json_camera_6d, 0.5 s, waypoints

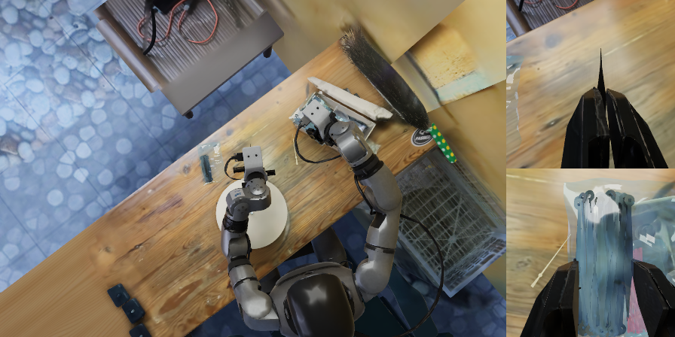R 168 -119 1080, -32 -24 92, 69 -72 5, 37. L -3 -37 1109, -10 -63 77, 99 -14 1, 5. Camera 1175, 0 -5 -100
{"right": {"position": [0.168, -0.119, 1.080], "rotation": [-0.649, -0.651, -0.393, 0.691, -0.721, 0.053], "gripper": 0.037}, "left": {"position": [-0.003, -0.037, 1.109], "rotation": [-0.105, -0.764, -0.637, 0.989, -0.145, 0.011], "gripper": 0.005}}

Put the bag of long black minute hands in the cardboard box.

{"right": {"position": [0.233, -0.126, 1.096], "rotation": [-0.730, -0.572, -0.374, 0.602, -0.797, 0.043], "gripper": 0.032}, "left": {"position": [0.076, -0.048, 1.129], "rotation": [-0.124, -0.889, -0.440, 0.989, -0.145, 0.015], "gripper": 0.001}}
